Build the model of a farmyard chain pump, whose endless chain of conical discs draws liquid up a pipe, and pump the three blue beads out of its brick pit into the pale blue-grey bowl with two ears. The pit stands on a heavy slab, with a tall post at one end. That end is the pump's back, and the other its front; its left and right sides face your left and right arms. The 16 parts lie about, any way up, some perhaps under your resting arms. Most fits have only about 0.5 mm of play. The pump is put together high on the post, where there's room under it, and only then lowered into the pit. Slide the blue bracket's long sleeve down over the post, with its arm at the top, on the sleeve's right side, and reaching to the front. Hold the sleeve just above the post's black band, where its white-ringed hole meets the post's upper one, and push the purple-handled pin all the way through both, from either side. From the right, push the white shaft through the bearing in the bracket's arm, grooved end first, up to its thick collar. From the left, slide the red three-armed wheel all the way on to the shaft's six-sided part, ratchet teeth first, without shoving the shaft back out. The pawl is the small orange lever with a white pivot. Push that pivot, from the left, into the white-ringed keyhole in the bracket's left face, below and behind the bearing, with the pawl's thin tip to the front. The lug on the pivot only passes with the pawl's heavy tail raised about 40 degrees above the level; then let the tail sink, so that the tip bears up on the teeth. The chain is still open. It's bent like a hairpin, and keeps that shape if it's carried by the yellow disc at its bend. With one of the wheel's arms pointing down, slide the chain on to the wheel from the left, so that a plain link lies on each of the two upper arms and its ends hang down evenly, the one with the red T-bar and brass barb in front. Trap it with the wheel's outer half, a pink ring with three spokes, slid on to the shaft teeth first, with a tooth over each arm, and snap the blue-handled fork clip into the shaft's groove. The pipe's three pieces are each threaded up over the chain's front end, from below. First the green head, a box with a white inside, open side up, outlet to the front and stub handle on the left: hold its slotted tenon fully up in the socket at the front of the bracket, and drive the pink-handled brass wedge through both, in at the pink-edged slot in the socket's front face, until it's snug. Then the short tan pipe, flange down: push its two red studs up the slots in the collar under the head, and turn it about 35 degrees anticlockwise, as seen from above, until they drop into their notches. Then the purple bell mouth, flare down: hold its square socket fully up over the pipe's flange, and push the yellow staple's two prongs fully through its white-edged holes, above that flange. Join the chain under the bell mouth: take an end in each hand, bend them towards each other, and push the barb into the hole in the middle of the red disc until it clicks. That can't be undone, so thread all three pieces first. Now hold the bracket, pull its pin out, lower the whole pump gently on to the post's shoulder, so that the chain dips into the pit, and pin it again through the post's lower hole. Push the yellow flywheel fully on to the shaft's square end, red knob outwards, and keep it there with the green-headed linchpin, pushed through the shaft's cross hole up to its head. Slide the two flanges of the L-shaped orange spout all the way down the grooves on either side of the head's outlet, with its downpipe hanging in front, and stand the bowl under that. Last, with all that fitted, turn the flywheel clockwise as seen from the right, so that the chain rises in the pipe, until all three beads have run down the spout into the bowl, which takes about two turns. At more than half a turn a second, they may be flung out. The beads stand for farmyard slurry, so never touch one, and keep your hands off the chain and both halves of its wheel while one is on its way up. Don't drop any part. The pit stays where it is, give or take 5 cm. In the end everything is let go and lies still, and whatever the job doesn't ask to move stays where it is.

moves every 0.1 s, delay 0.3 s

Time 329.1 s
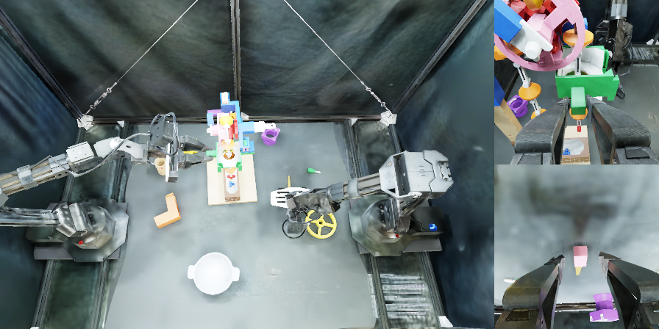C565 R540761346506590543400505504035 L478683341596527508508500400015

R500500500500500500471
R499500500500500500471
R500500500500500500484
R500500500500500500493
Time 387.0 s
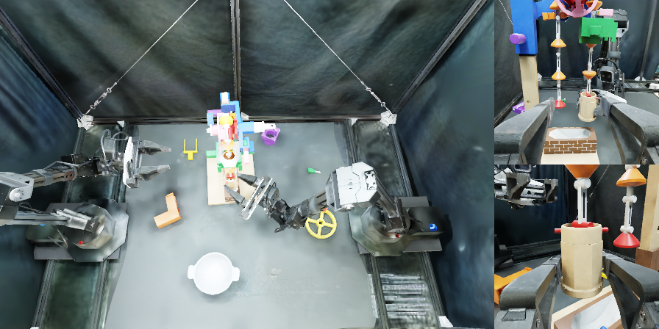C565 R486726345413475543544500590038 L446703347598482505504495400048

R501471503
R501472503
R501473504
R501474504
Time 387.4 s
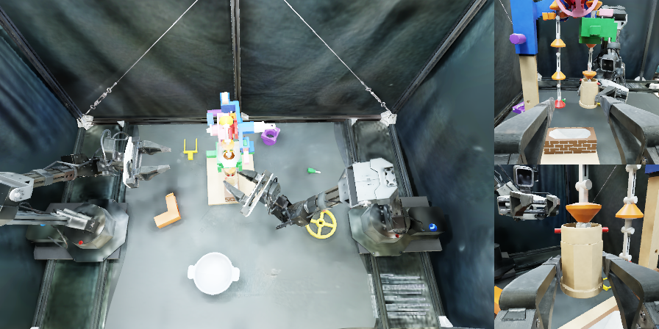C565 R486717344413475542544500590038 L446703347598482505504495400048

R501474505
R501476505
R500476506
R500475506
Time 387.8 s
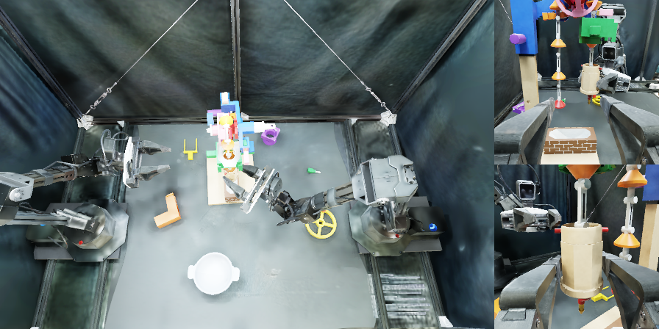C565 R486708344413475542543500590038 L446703347598482505504495400048

R500482505
R499488505
R499493505
R499493505
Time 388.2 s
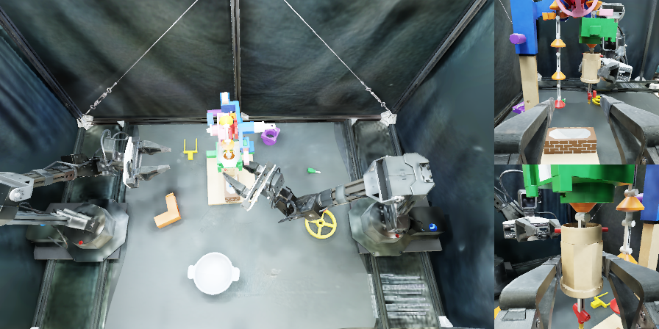C565 R487702344412476542543499590038 L446703347598482505504495400048

R499493505
R498494505
R499495504
R499496502
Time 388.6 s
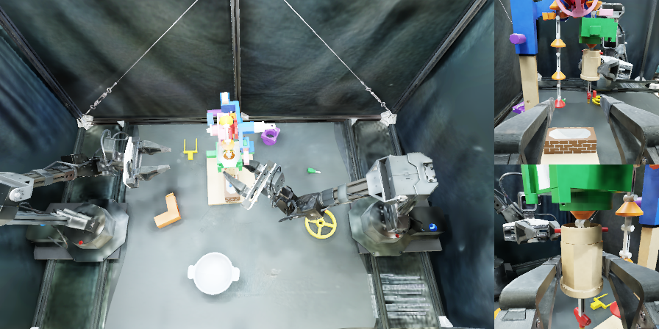C565 R487701344412476542543499590038 L446703347598482505504495400048

hold
hold
hold
hold
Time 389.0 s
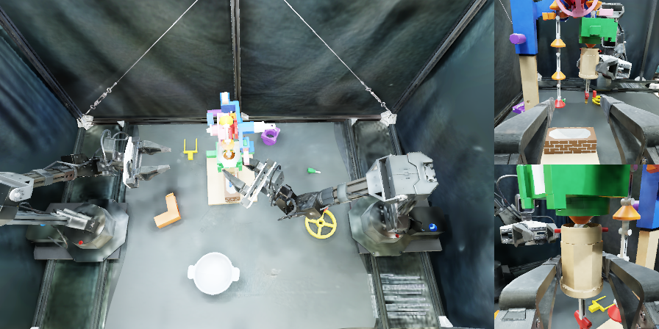C565 R486700345413475543544499590038 L446703347598482505504495400048

hold
R500498501
R500495501500499499490
R500495501
R500498500
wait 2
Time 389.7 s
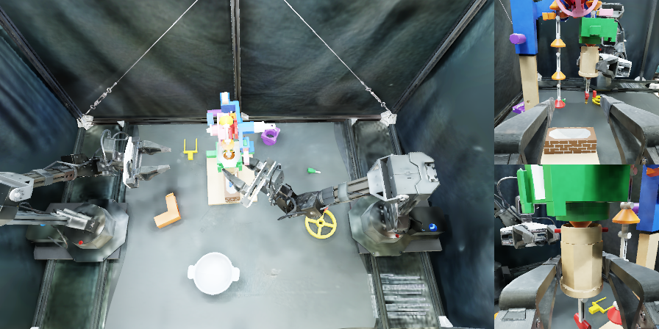C565 R486698346413475542544499590038 L446703347598482505504495400048

hold
R500499499
R500498500
R500496500
R500496500
R500496500
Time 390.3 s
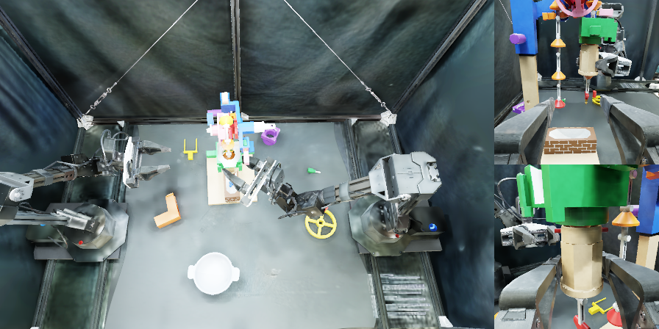C565 R486698346413476542544499590038 L446703347598482505504495400048

R500496500
R500495500
R500495500
R499494500
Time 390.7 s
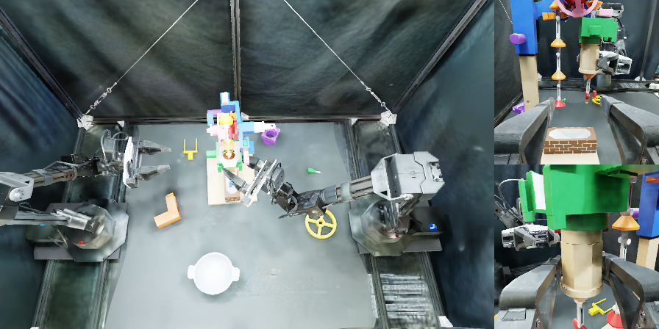C565 R486697346412476542543499590038 L446703347598482505504495400048

R499492500
R499493500
R500495500
R500496501
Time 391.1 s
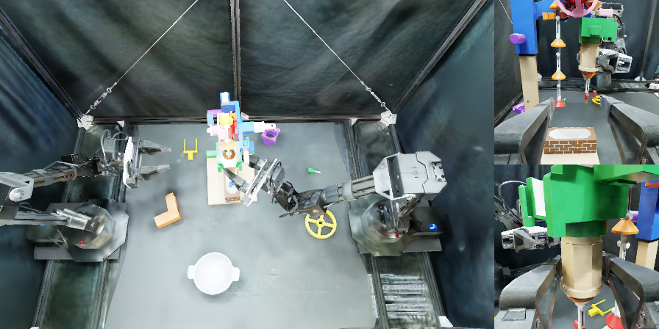C565 R486695346412476542544499590038 L446703347598482505504495400048

R500498500
hold
hold
R499499500500495500505
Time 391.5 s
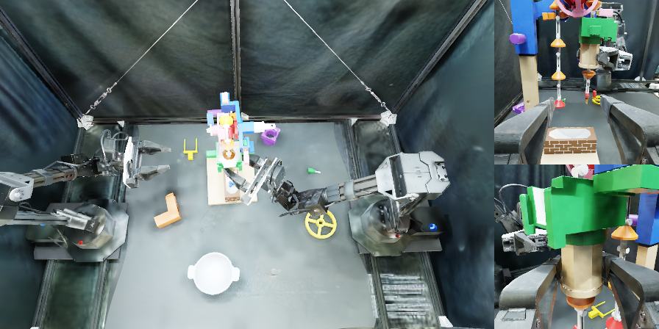C565 R486694346412476542544499590038 L446703347598482505504495400048

R499499499500489500500
R500499498500485500500
R501500498501484500500
R502500498501484500500
R502501497501483500500
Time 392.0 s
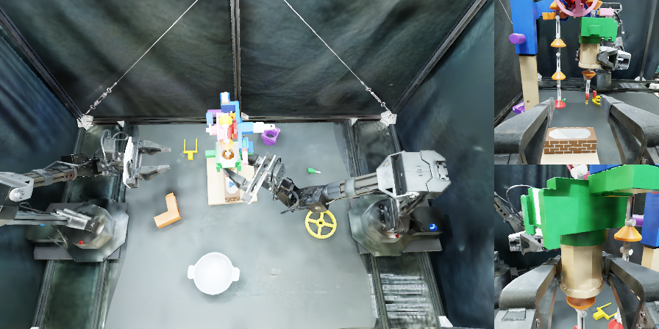C565 R485694345410476535536499593039 L446703347598482505504495400048

R502501497501484499500
R502500497501484499500
R502499497501484500500
R502500497500483500500
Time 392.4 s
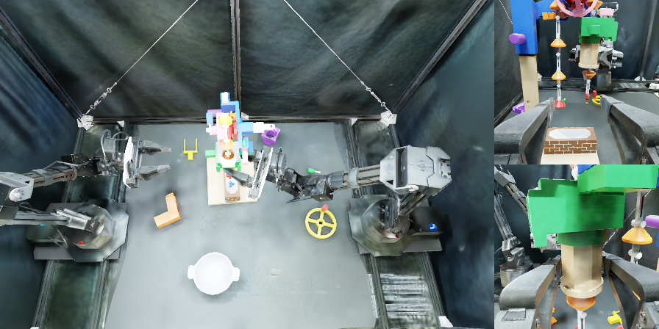C565 R485694345404476517517500599039 L446703347598482505504495400048

R500499496500483500500
R499499497501483501500
R498500498501487501500
R498502498500491501500
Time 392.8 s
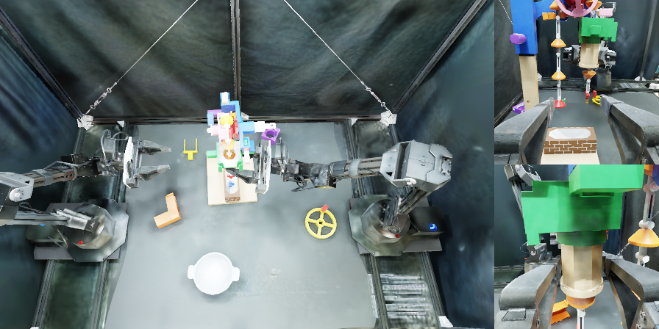C565 R486694344403477497497500600039 L446703347598482505504495400048

R498503498499496501500
R498505498
R498506498
R498505498
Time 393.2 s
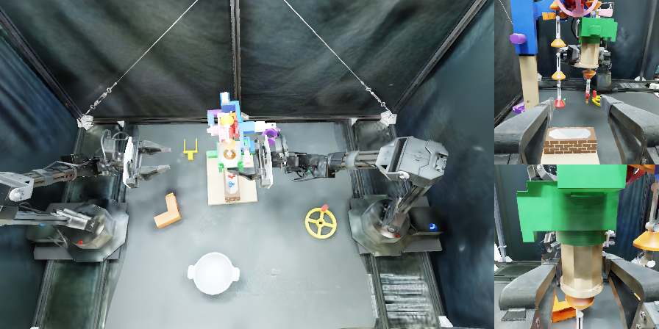C565 R486694343404477484484499599039 L446703347598482505504495400048

R498505499
R498505498
R498505499
R498506498
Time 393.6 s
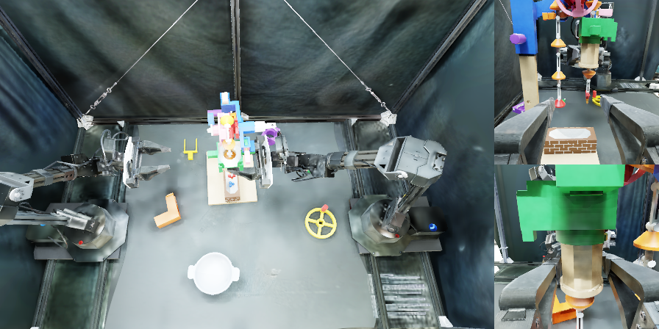C565 R486694343404476484483499599039 L446703347598482505504495400048

R499503499
R500503499
R500503498
R500503499
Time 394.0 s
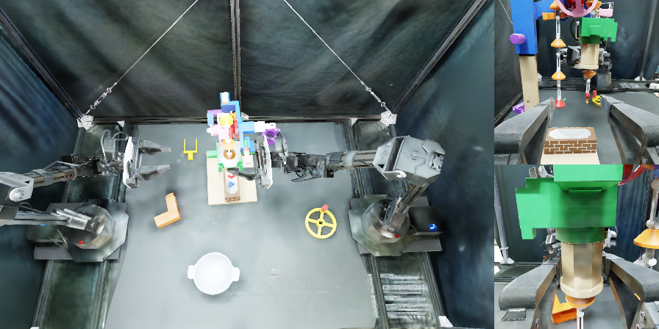C565 R486694343405475483483499599039 L446703347598482505504495400048

R500503499
R500502499
R500502499
R500502499
R500502499
hold
R500501499500500500514
R500501501500500499510
R500500501500500500505
R501498503
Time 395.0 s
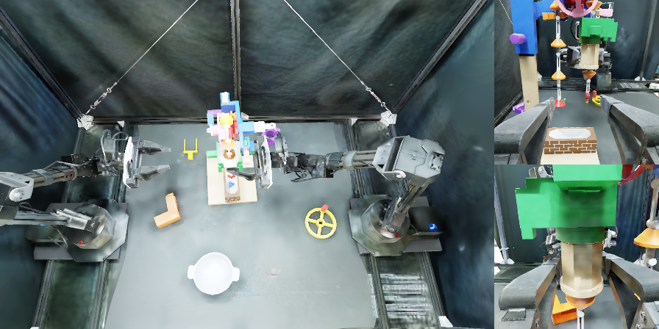C565 R486695343405475483483500599040 L446703347598482505504495400048

R509498504
R517499504
R516499505
R516497505
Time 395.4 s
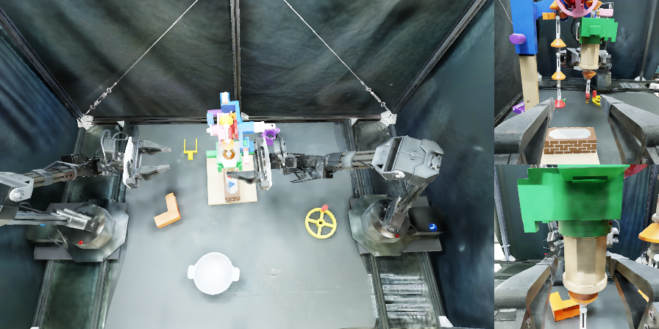C565 R485696342404477483482500598048 L446703347598482505504495400048

R515496504
R515496504
R514497505
R513496504
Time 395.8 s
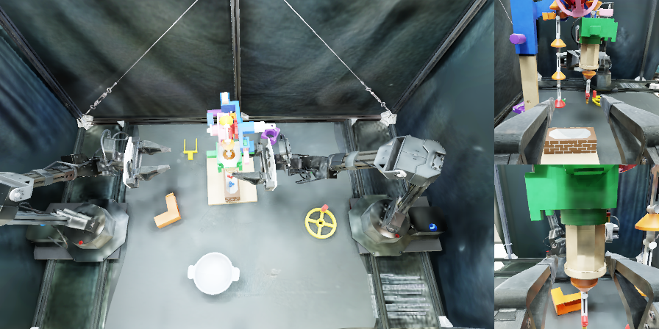C565 R490698342404477482482501598048 L446703347598482505504495400048

R513495505
R513496505
R512495505
R509495506
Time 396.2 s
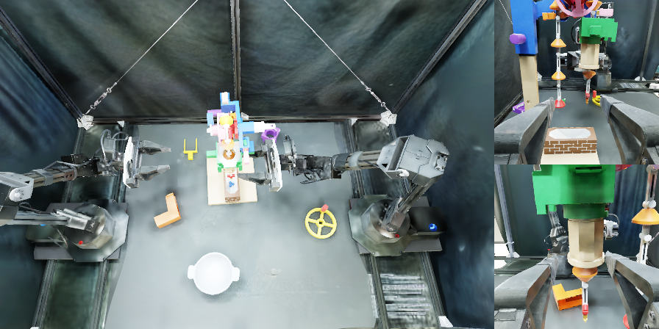C565 R493699342404477482481501598048 L446703347598482505504495400048

R506494505
R505494504
R504494505
R504494504
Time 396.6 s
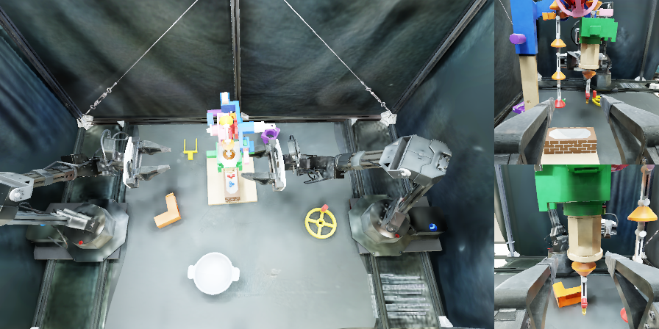C565 R495699343404477482481501598048 L446703347598482505504495400048

R504494504
R503496504
R502498502
R501498501
hold
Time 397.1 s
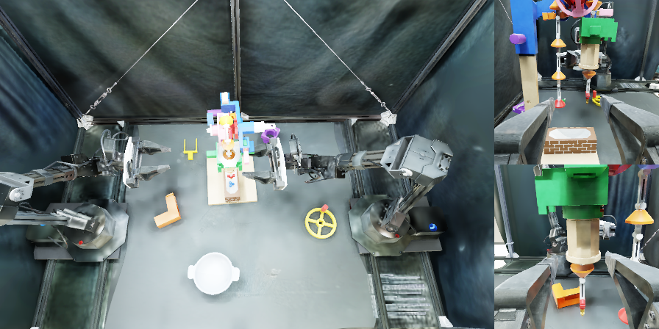C565 R496698343404476483482500598048 L446703347598482505504495400048

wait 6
R507510509500503497500
R515519519499506494500
R519525524498508493500
R520526525498508492500
R521527525498508492500
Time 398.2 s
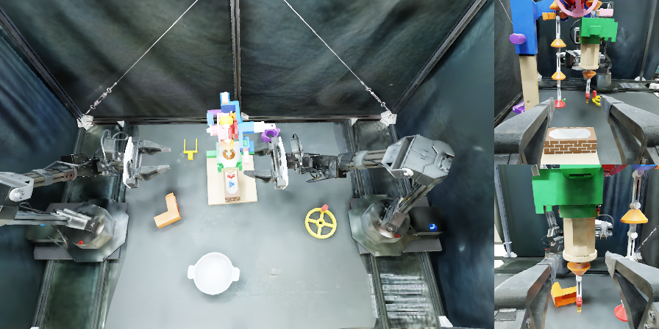C565 R497698344404476484483500599048 L446703347598482505504495400048

R521529524498508492500
R520529524498508492505
R520532525498508491505
R520532525498507490500
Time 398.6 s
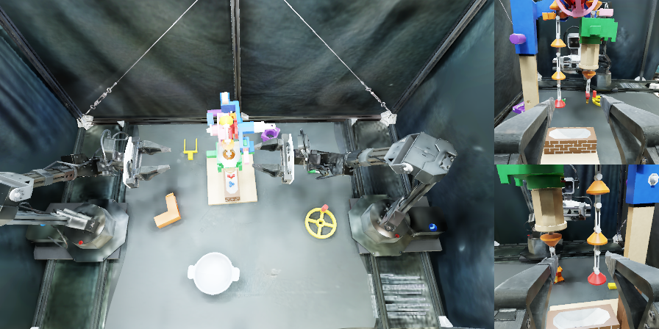C565 R505707355401485495494503600048 L446703347598482505504495400048

R521534525497508490500
R521535525497508490500
R521534524497508491500
R521534524496508491500
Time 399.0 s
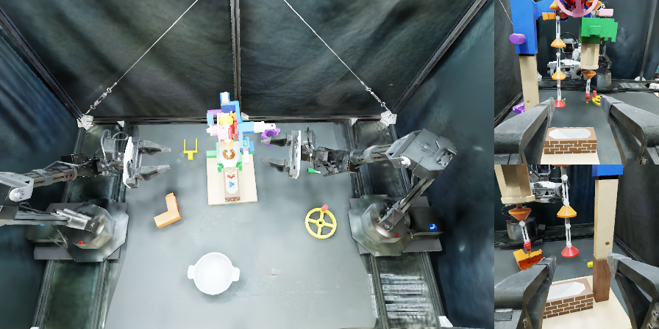C565 R512715364400494505505504600052 L446703347598482505504495400048

R521533524496508491500
R521533523497508491500
R522534524497507491506
R522534524497507491506
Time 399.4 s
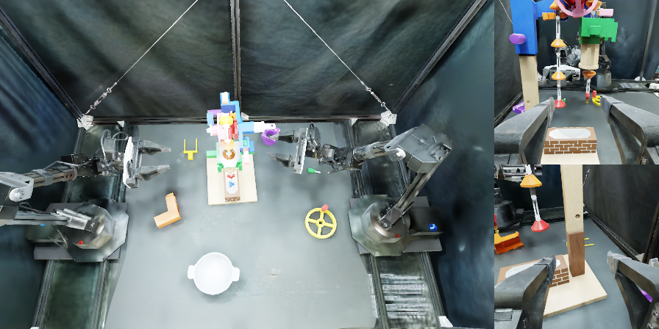C565 R519725374401503515515505599052 L446703347598482505504495400048

R522533524496508491500
R520532523497508491500
R518529521497507492500
R516525519497506493500
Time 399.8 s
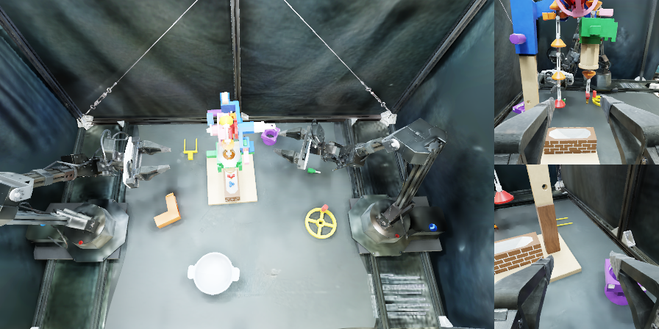C565 R527735383404513524525505597058 L446703347598482505504495400048

R513521518498505494500
R507515512499503496500
R500511509
R495510509
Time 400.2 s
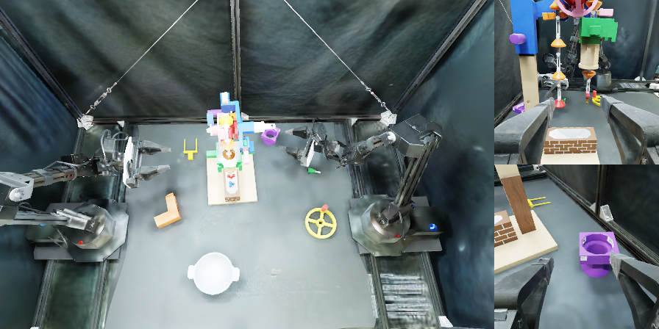C565 R533743390408522532534506594058 L446703347598482505504495400048

R493509510499501499500
R492509507
R491508506500500498500
R491508505
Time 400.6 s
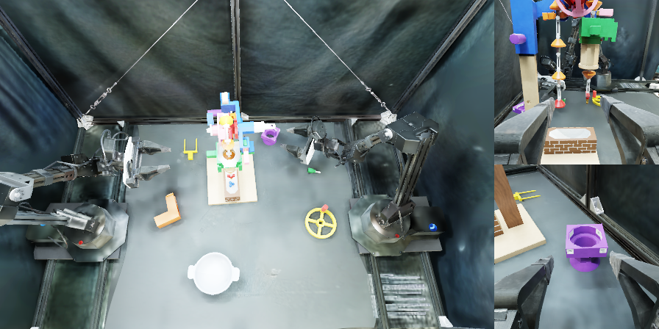C565 R535746394409525534537505593058 L446703347598482505504495400048

R491508505499500499500
R492508504
R493506502
R495504500
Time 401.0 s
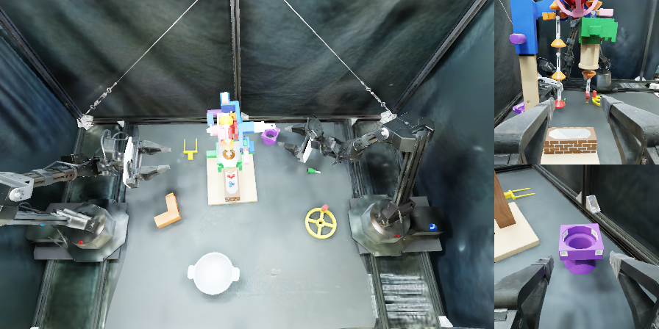C565 R533748396410526536538505592058 L446703347598482505504495400048

R496504499
R496503499
R496503500
R496504499
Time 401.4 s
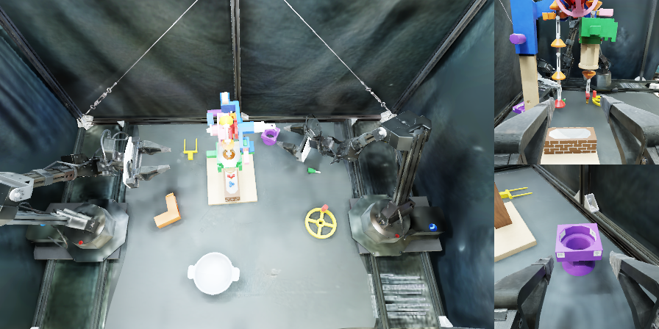C565 R532749397410526536538505592058 L446703347598482505504495400048

R497502499
R498501500
R499501500
hold
hold
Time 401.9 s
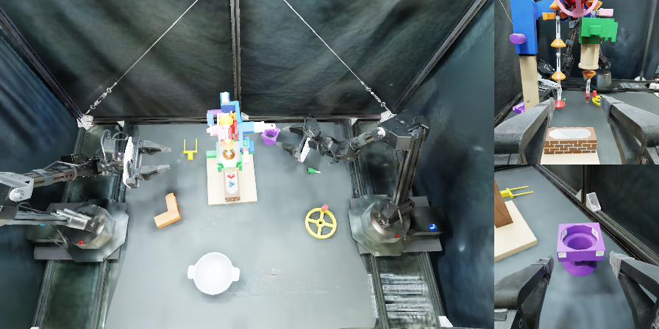C565 R531750397410526535538505592058 L446703347598482505504495400048

hold
hold
R500500501501500499500
R500500503
R500500503
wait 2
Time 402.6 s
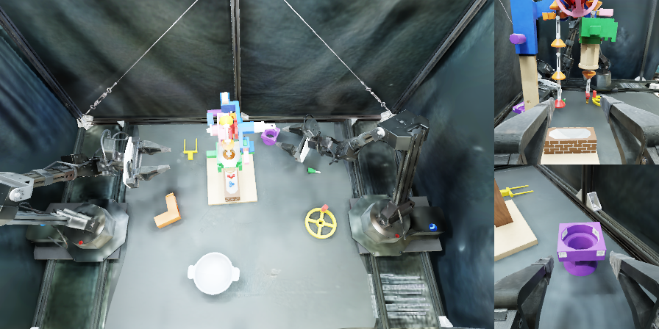C565 R531750397410527535538505593058 L446703347598482505504495400048

hold
R498501501501500500500
R495502502
R494501502501499501500
R493501502
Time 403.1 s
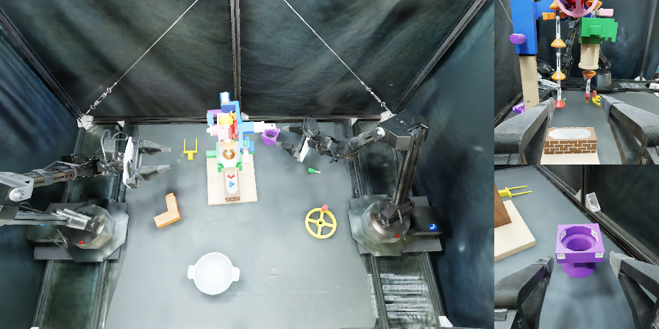C565 R531750397410527535538504593058 L446703347598482505504495400048

R493501503
R493501502
R492501502
R492501503
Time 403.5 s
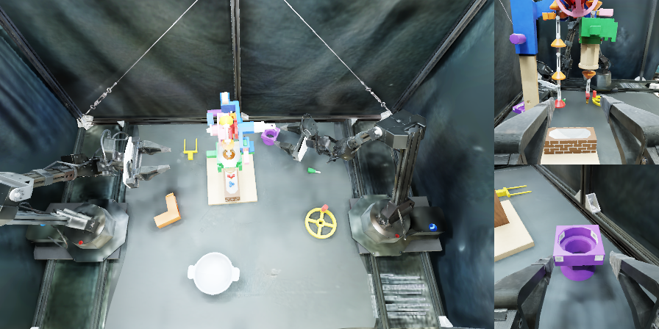C565 R529751399410526535537503593058 L446703347598482505504495400048

R493501503
R493502502
R493503503
R493502503
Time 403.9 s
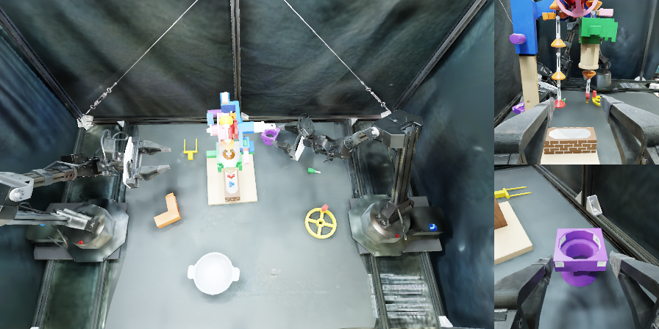C565 R527751399410526535537503593058 L446703347598482505504495400048

R493501503
R493501503
R493501502
R493500502
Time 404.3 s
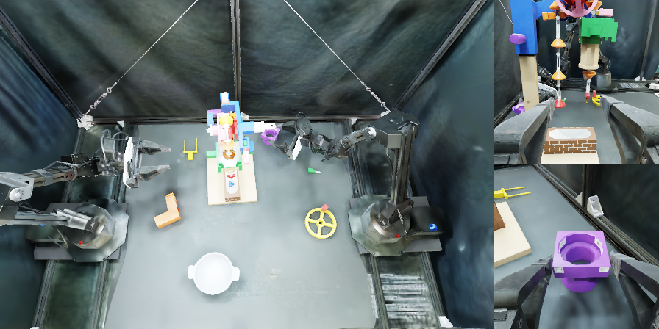C565 R525752400410526535537503593058 L446703347598482505504495400048

R493501503
R493501503
R495500502
R498500501
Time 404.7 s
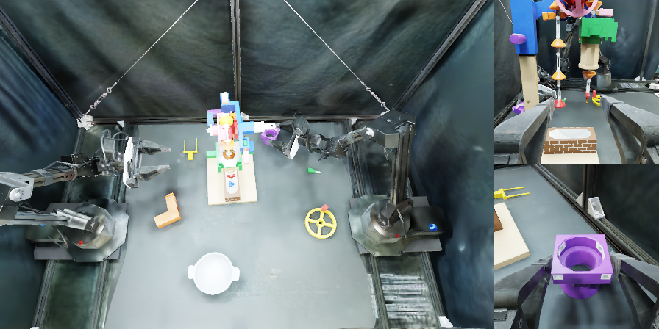C565 R523752401410526535537503593058 L446703347598482505504495400048

hold
R499499500
R499499500
R499499500
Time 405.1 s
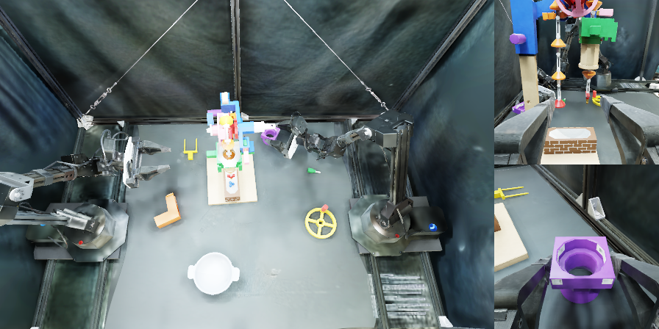C565 R521753402410526535537502593058 L446703347598482505504495400048

R499498500
hold
hold
hold
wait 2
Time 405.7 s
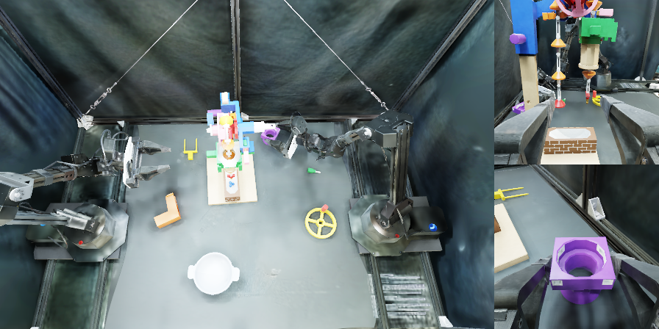C565 R521753402410526535537503593058 L446703347598482505504495400048

R500499500501500500486
R500500500500500500486
R500498500501500500489
R500500500500500499489
R500499500500500500489
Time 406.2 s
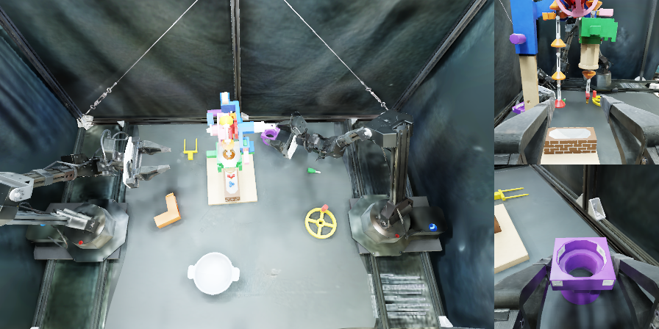C565 R521753402410526535537503593056 L446703347598482505504495400048

R500496499
R500492500
R500480500
R500470500
R501465500
R501464498
R502476498
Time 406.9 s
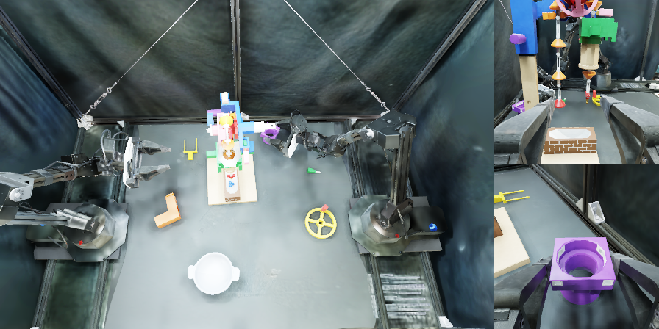C565 R521751402410526535537504593055 L446703347598482505504495400048

R502489498
R502498498
R502500498
R502499498
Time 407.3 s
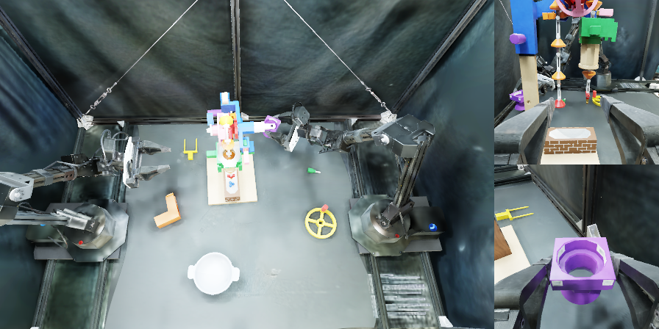C565 R520740402410525535537503593055 L446703347598482505504495400048

R502499498
R501498499
hold
hold
